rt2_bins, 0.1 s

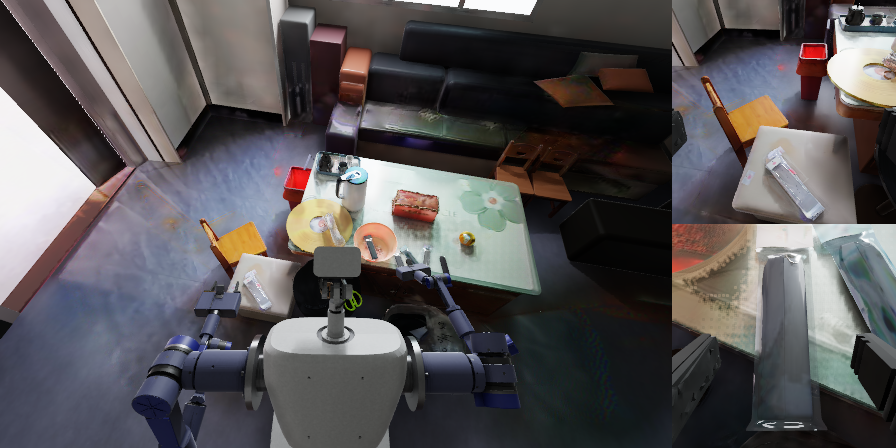R 600 -385 57, 65 15 -75, 22 -98 0, 58. L 371 439 328, 93 2 -37, 0 -100 -4, 82. Camera -116 18 1504, 56 -2 -83, 0 -100 3

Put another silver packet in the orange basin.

0 129 128 126 128 128 128 75 128 128 128 128 128 128 0
